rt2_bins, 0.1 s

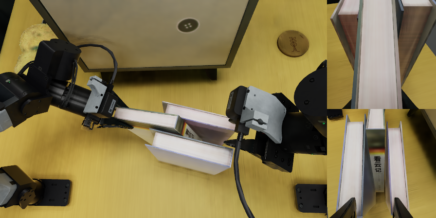R 105 -91 294, 17 66 -73, 97 -26 0, 38. L 157 113 196, -22 -87 -44, -97 25 0, 27. Camera 3 7 713, 33 6 -94, 2 -100 -5

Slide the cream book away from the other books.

0 128 126 130 128 128 128 65 129 132 129 132 127 128 255
